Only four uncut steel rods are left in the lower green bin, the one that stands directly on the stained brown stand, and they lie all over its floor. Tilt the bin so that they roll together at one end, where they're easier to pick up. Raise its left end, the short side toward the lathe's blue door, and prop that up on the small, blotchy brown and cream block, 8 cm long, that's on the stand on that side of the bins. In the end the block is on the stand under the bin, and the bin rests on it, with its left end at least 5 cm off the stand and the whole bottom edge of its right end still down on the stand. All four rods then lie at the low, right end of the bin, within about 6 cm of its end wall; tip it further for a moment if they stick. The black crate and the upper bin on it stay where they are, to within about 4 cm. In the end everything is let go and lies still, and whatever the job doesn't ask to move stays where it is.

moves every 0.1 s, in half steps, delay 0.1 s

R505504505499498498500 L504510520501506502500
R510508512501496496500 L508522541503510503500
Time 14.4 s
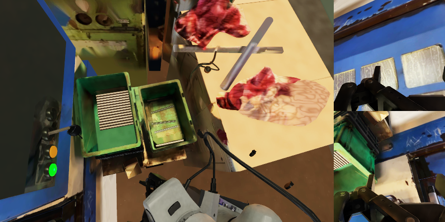C572 R492619225454588510473497404088e632573171 L456618098455588512470498404088e603574068

R516512518500494494500 L513534567504516507500
R520516526502490491500 L517542587507522509500
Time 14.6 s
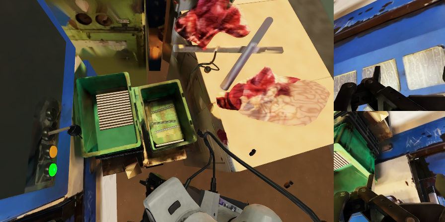C572 R492619225455589509474497404088e632573171 L456620100455588513469498405088e603574067

R523518529501490489500 L522544598509524510500
R518514526502492491500 L519530574509518508500
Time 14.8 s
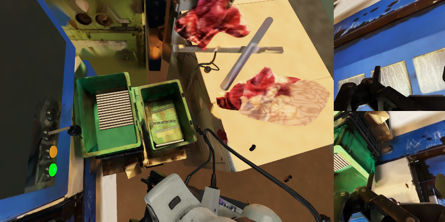C572 R493620226456589508476497403088e632573171 L456623106455588516464498407088e602574065

R518514528504492491500 L521528573509518510500
R522514533503490489500 L521526575509518510500
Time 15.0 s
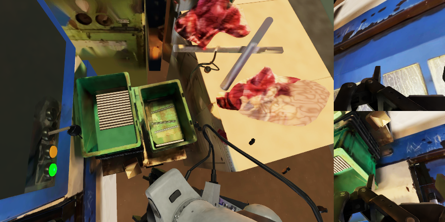C572 R494622227457590507477497403088e631572172 L457627112455587519459499409088e601574062

R528516538502488487500 L525532587510520512500
R524512535503490489500 L523526573507518510500
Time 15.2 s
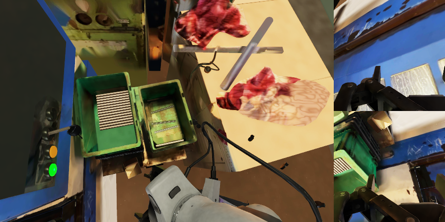C572 R496623229458591506480497402088e631572173 L458629116454586522456499410088e600574060

R526510538503490489500 L523530574509518510500
R527510542504490486500 L522530577509518508500
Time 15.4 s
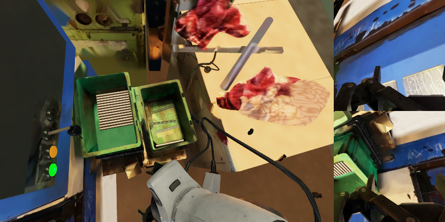C572 R497625230460592505482498402088e631572173 L459632122454585525452499413088e599574058

R532514547504488484500 L523536587509520510500
R527510542502490487500 L519530574506518507500
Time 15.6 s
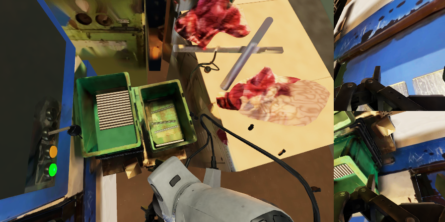C572 R499626232462592504485498401088e631571174 L461634127453583529448500415088e598574056

R527510544502490487500 L516532577505518503500
R519504536503492489500 L509522552505512505500
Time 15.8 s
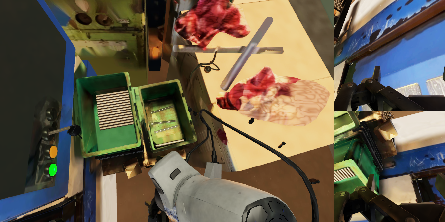C572 R501628234464593503487499401088e630570174 L463637132453582532444500417088e596573055

R524506539505492488500 L509528562506514507500e549486648
R527510542504490486500 L509536568505516509500e546484653
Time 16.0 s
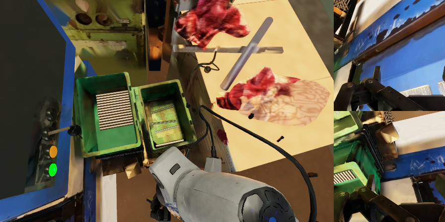C572 R502629236466594503489499401088e629569175 L465639139456582537440504420088e595571057

R526508538502490487500 L502534549499512513500e542488640
R529510542502490487500 L500542556498514513500e504470603
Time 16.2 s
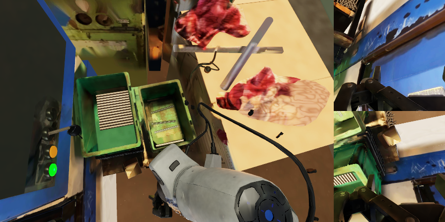C572 R503630237468595503491500400088e629569176 L466640142457581540438505422088e597570063

R530512546502488487500 L502550564497516511500
R533514549504488484500 L505550576500518508500
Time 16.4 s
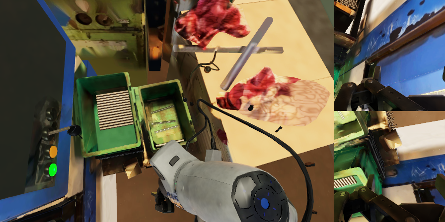C572 R505631239470595502494500400088e628568176 L467643146455579541435502424088e599569070

R529510542502490487500 L507540567503516503500
R529512542502490487500 L513542575502516501500
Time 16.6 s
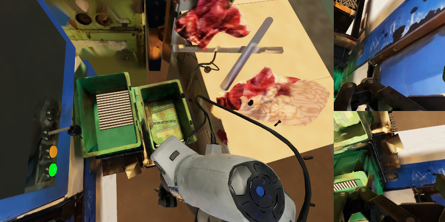C572 R506633242472596501496500400088e627567177 L467646150454578542432500426088e595566072

R530512546504488484500 L515542583502516501500
R535516548504488484500 L516542591505518503500
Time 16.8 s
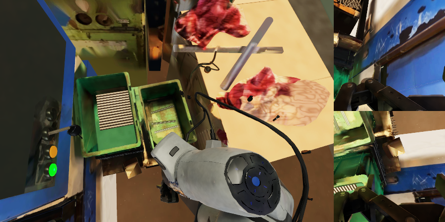C572 R508634244474597501499500400088e626566178 L468649155455578544430500429088e588561071

R529510542502490487500 L512536578502516501500
R529512544502490485500 L512542578502516499500e353436538
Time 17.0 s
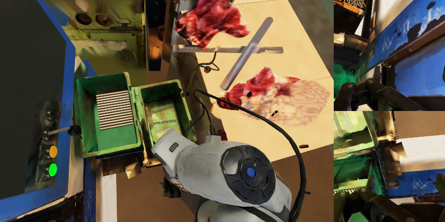C572 R510636246477597500502501400088e625565179 L470652161456577547427500432088e580556071

R532512545504488484500 L511544580502514499500
R535514548503486482500 L511544588501516502500
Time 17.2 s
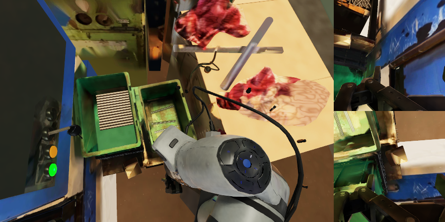C572 R511637248479598500504501400088e624564179 L472654166458576549424501435088e570552072

R531510541502488487500 L509540574499512502500
R531512541502490487500 L509548576497512503500e303482540
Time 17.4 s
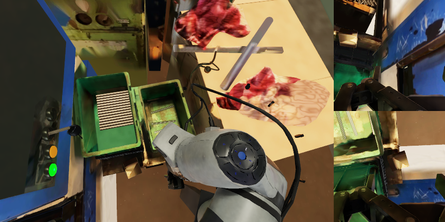C572 R513639250482598500507501400088e623563180 L474656171461576552421501438088e558549074

R531514543502488485500 L512550578499512502500e341494554
R534518546504488484500 L518548586501514504500e379502570
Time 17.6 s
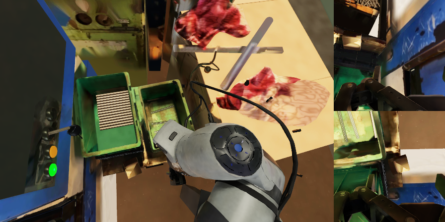C572 R514640252484599499509501400088e621562181 L474660176462577552420500440088e545547077

R531514541502490487500 L521538573502512501500e420504562
R528516540502490487500 L529542571501512502500
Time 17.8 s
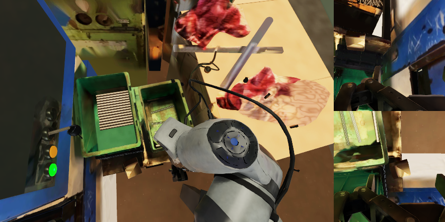C572 R516642254487599499512501401088e620561182 L475663182464576554418501443088e536547080

R531518541502488487500 L529540571499512502500
R531522543502488485500 L527540580499512502500
